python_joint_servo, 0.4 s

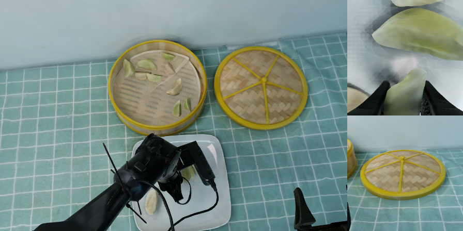R joints -1 -1 3 -9 16 10, 181 -295 168, 97 -2 -22, -2 -100 -1, 99. L joints -44 120 -82 -5 53 32, 282 2 25, 1 -5 -100, -96 -29 1, 23. Camera 149 8 773, 36 -5 -93, -14 -99 0
right.servo_j([-0.018, -0.022, 0.051, -0.160, 0.271, 0.177])
right.gripper.move(0.099)
left.servo_j([-0.764, 2.087, -1.426, -0.094, 0.919, 0.559])
left.gripper.move(0.023)

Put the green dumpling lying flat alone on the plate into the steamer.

left.servo_j([-0.762, 2.063, -1.425, -0.093, 0.919, 0.559])
left.gripper.move(0.020)
